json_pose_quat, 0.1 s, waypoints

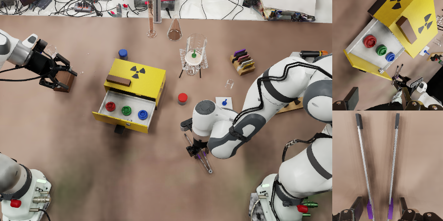R 158 -209 17, -19 -9 -98, 44 -90 0, 56. L 371 341 272, -14 -75 -64, 54 -60 59, 65. Camera -198 -30 1184, 44 -1 -90, 2 -100 2
{"right": {"position": [0.158, -0.209, 0.017], "rotation": [0.023, 0.969, 0.224, -0.106], "gripper": 0.056}, "left": {"position": [0.371, 0.341, 0.272], "rotation": [0.382, 0.876, 0.232, -0.180], "gripper": 0.065}}

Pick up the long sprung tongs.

{"right": {"position": [0.156, -0.209, 0.016], "rotation": [0.025, 0.969, 0.225, -0.102]}, "left": {"rotation": [0.384, 0.875, 0.234, -0.180], "gripper": 0.064}}
